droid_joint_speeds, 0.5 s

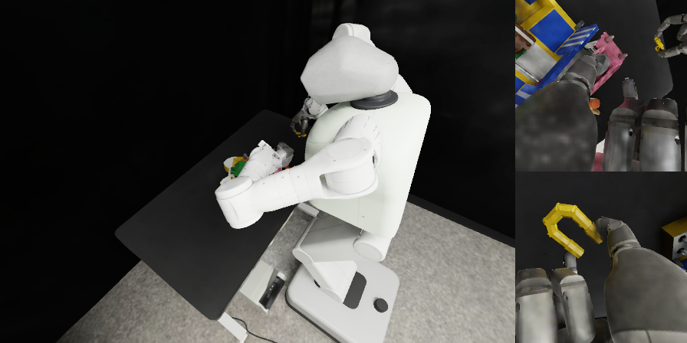R joints 133 -37 -96 108 -41 -30 -19, 343 -372 92, -20 3 -98, -83 53 19, 43, tips -50 -71 199, -49 -127 200, -24 -79 96, -4 -83 91, 16 -88 80. L joints 79 -38 -14 105 135 -29 -2, 329 -83 179, 59 -72 -37, -77 -63 0, 29, tips -44 76 197, -44 113 197, -25 76 100, -5 79 94, 14 83 85. Camera -22 656 935, 36 -57 -74, -84 -54 0

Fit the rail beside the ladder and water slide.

[0.09, 0.05, 0.06, 0.04, 0.25, 0.11, 0.01, 0.70, 0.000, 0.000, 0.000, 0.000, 0.000, 0.000, 0.000, 0.000, 0.000, 0.000, 0.000, 0.000, 0.000, 0.000, 0.000, -0.18, -0.03, 0.16, 0.01, -0.02, 0.07, -0.03, 0.68, 0.000, 0.000, 0.000, 0.000, 0.000, 0.000, 0.000, 0.000, 0.000, 0.000, 0.000, 0.000, 0.000, 0.000, 0.000]
